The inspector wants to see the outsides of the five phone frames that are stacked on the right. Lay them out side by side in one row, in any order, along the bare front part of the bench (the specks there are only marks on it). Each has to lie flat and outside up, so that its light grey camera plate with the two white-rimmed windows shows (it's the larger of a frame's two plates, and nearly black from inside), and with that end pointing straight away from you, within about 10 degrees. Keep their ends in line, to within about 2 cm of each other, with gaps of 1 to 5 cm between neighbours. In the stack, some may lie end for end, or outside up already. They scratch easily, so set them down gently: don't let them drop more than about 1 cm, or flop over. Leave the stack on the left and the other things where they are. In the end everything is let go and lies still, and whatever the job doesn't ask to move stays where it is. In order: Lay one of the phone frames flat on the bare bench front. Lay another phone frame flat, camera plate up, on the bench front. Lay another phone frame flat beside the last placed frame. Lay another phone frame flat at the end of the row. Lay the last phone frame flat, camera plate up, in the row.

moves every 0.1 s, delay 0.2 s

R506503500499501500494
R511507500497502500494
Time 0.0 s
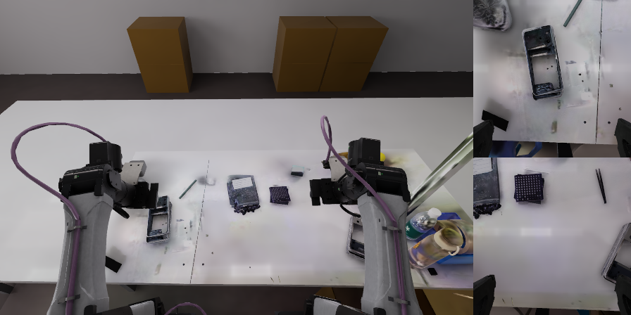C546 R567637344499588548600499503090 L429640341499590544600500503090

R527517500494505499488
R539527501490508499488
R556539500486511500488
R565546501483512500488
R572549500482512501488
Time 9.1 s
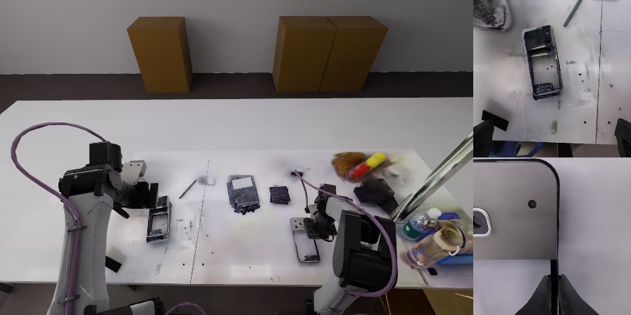C546 R574707342501600503600498503005 L429640341499590544600500503090

R497512494497500502500
R497512494497500502500
R497512494497500502500
R497512494497500502500
R497511494497500502500
R498508495
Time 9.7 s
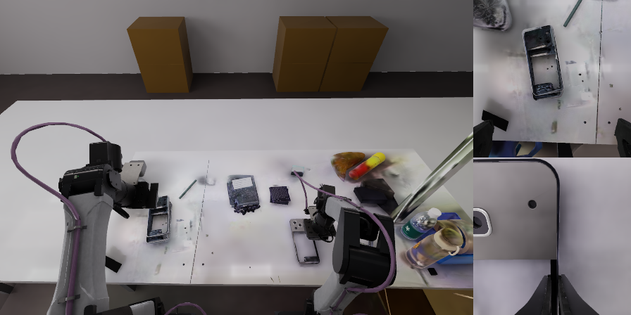C546 R573709341501600501600499503005 L429640341499590544600500503090

R499503498
hold
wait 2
R500500500
R500500500500500500520
R500500500500500500520
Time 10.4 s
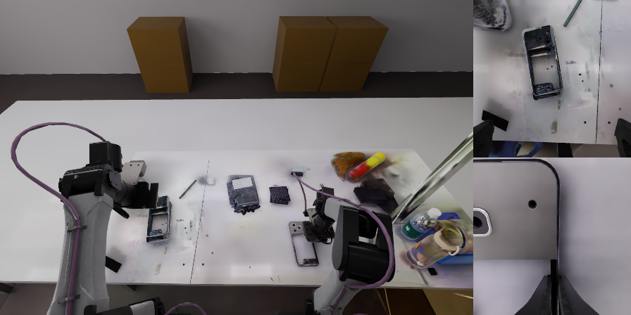C546 R573711340500600499600500503005 L429640341499590544600500503090

R501496501501500499514
R501493502502500499500
R502487505505500498500
R503481508507500497500
R504473511510500497500
R504468513513500496500
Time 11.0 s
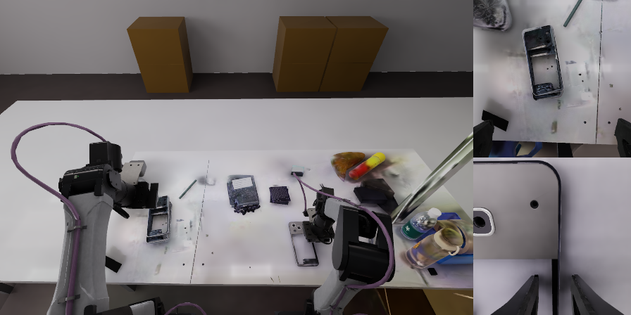C546 R573710340500600501600500503024 L429640341499590544600500503090

R504468511512500496500
R503470509511500496500
R509463509513502496500
R515454510516503495500
R541456506509510496512
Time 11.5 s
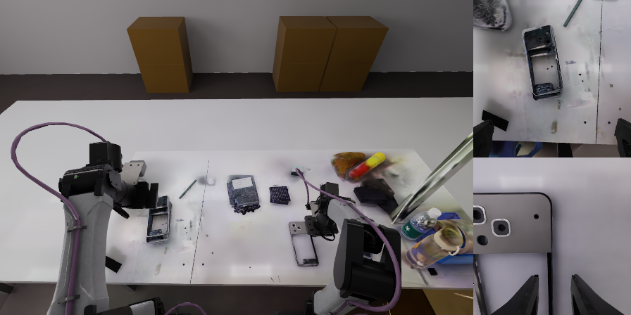C546 R574700344503599515600497502024 L429640341499590544600500503090

R566463502501516498512
R584475498493520501507
R586484493489520503500
R581489487486519506500
R578488485486518508500
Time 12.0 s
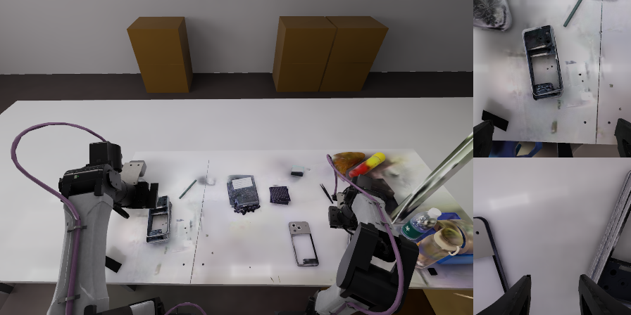C546 R600689346508598517597496478035 L429640341499590544600500503090

R566491486488515508500
R555495485489513508500
R528504486491507506500
R510509489493503505500
R498505490495500503500
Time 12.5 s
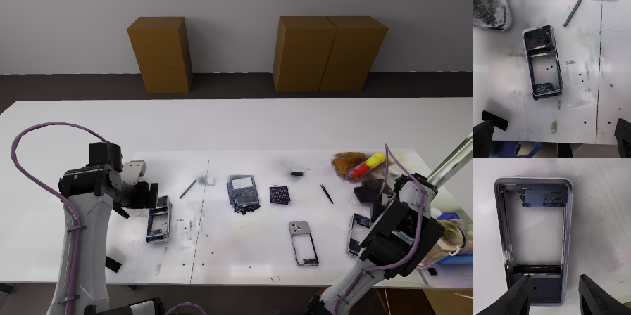C546 R629689343502600504589500455035 L429640341499590544600500503090

R498500494497500501500
R499499495
R499498496
R499499496
R499498496
R499498496
R499499497
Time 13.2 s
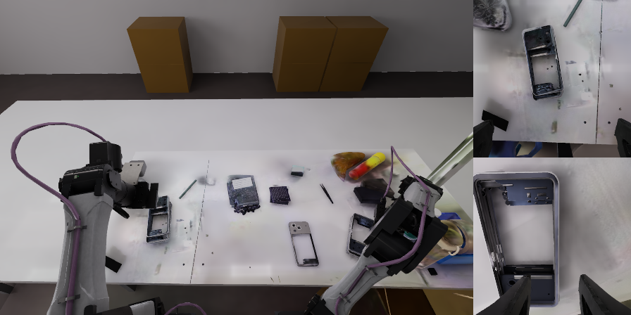C546 R629691342499600501589501455035 L429640341499590544600500503090

R500498498
R501499499
R501499499
hold
hold
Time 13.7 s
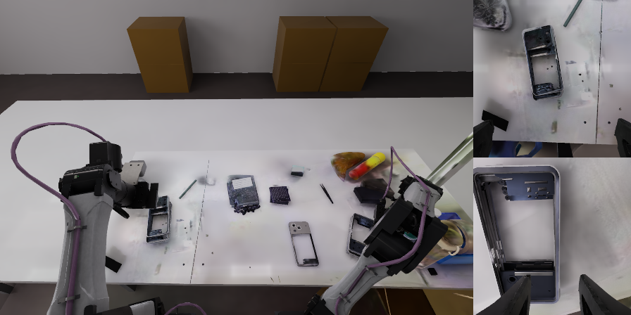C546 R628691341498600500589501455035 L429640341499590544600500503090

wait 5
R501505501499499500500
R502512501
R502524501498499500500
R503535502497499501500
R502537501
R502532503
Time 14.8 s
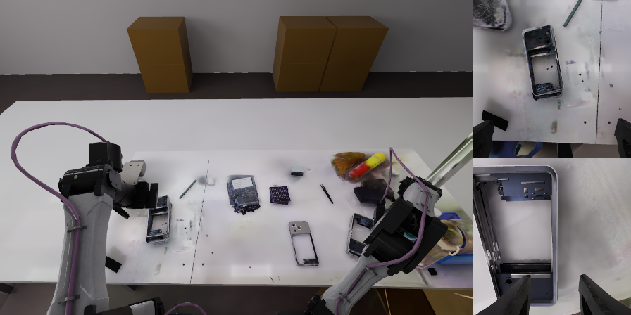C546 R629694341499600498589500455035 L429640341499590544600500503090

R502523503
R503518504
R502514504
R501512503
R500510502
